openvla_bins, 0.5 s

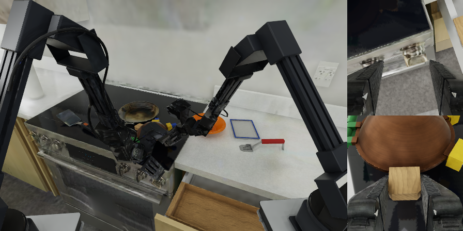R -33 83 827, -63 18 75, 65 -41 64, 34. L -74 181 723, 25 38 89, 75 50 -43, 53. Camera 596, 0 -84 -54

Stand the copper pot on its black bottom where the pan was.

129 148 143 127 130 128 0 130 145 137 104 106 106 211
